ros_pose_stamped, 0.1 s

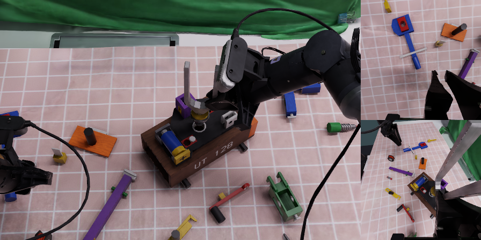R 431 -32 174, 10 70 -71, 99 -14 1, 14. L 306 295 107, 30 -5 -95, -7 -100 3, 22. Camera -1 14 861, 49 1 -87, 3 -100 0
right_pose: {position: {x: 0.4308, y: -0.0318, z: 0.1740}, orientation: {x: -0.699, y: -0.606, z: -0.289, w: 0.247}}
right_gripper: {position: 0.0138}
left_pose: {position: {x: 0.3056, y: 0.2952, z: 0.1070}, orientation: {x: 0.988, y: -0.032, z: 0.151, w: 0.018}}
left_gripper: {position: 0.0217}

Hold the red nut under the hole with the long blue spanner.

right_pose: {position: {x: 0.4307, y: -0.0320, z: 0.1739}, orientation: {x: -0.699, y: -0.605, z: -0.289, w: 0.247}}
right_gripper: {position: 0.0000}
left_pose: {position: {x: 0.3073, y: 0.3232, z: 0.0862}, orientation: {x: 0.989, y: 0.057, z: 0.139, w: 0.000}}
left_gripper: {position: 0.0205}
